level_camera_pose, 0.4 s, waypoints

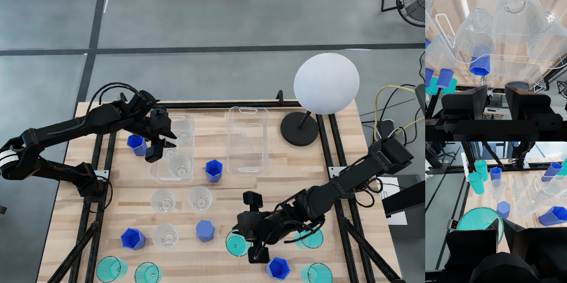R 63 819 108, -70 71 -6, -3 5 100, 6. L -139 830 399, 68 73 -4, -1 6 100, 28. Camera 1018, -1 90 43, 100 1 0
R516705277430571494497505600006 L465707350568573496499506600028

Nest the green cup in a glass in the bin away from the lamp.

R512700308435572525541505591000 L481694336563571469544500590028
